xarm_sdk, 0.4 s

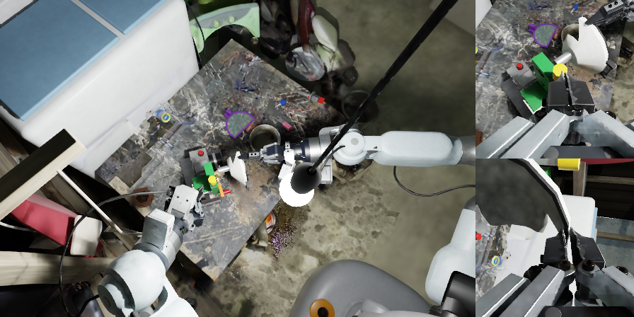R 623 -222 306, 81 54 -21, 14 16 98, 5. L 650 -82 378, 13 -73 -67, -98 -17 0, 0. Camera 483 17 1099, 17 -28 -94, -85 -53 0
right.set_servo_cartesian([622.7, -221.8, 306.4, 102.3, 3.2, 124.4])
right.set_gripper_position(50)
left.set_servo_cartesian([649.6, -81.5, 377.9, -179.6, -47.9, -80.3])
left.set_gripper_position(0)

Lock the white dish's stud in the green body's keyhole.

right.set_servo_cartesian([628.3, -212.4, 309.5, 102.0, 3.0, 124.5])
right.set_gripper_position(0)
